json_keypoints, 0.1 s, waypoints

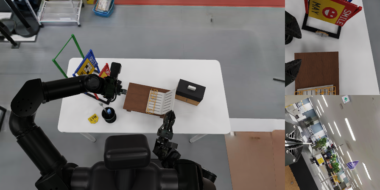R 383 -239 186, 94 -28 19, -17 -88 -45, 3. L 474 83 281, 33 -7 -94, -19 -98 0, 47. Camera 35 -48 1315, 37 -1 -93, 2 -100 2
{"right": {"points": [269.8, -205.1, 163.7, 384.8, -228.2, 191.6, 380.8, -248.8, 181.1]}, "left": {"points": [433.8, 91.2, 393.6, 467.3, 50.5, 280.8, 480.1, 116.0, 280.7]}}

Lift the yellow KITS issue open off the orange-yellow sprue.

{"right": {"points": [269.5, -208.0, 161.6, 384.3, -232.6, 188.3, 381.0, -250.0, 178.9]}, "left": {"points": [434.2, 90.5, 394.4, 467.2, 49.7, 281.4, 480.1, 115.7, 281.3]}}
